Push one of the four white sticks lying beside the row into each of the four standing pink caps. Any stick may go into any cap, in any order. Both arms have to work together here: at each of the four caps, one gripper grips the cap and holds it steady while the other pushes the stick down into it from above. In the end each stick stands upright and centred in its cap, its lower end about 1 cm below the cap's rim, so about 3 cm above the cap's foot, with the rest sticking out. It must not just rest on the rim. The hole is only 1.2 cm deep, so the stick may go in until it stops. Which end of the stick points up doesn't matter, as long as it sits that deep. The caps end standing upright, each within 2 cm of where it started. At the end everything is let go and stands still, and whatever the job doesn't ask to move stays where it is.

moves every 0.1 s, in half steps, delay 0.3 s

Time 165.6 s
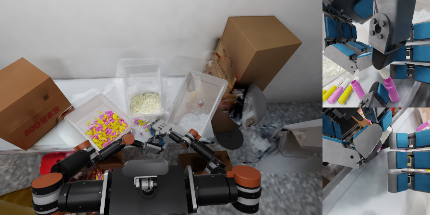C557 R486820388487596475522478405003e592783325 L491829389514515598599495487010e395765327

hold
R502502500
R502504500
R502506500
R500506500
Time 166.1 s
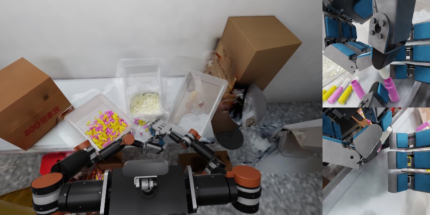C557 R486820388487596475522478405003e592783325 L491829389514515598599495487010e395765327

hold
R500504500
R500504500e493506490
R502504500e493506490
R498504498
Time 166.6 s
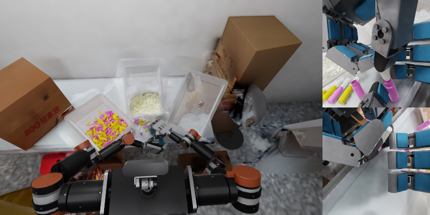C557 R486821388487596475522478405003e592783325 L491829389514515598599495487010e395765327

R500504500
R500504500
R502504500
R502504500
R500504502
